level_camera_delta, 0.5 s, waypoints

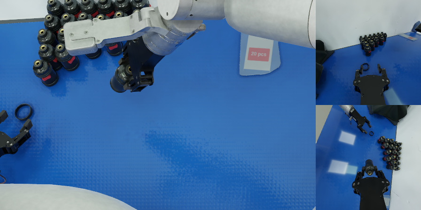R -185 672 409, -57 82 10, -17 -23 96, 39. L -469 808 398, 37 30 88, 92 2 -40, 58. Camera 861, -17 88 44, 98 19 0

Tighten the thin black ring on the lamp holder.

R500500500500500500461 L478513504494493498501
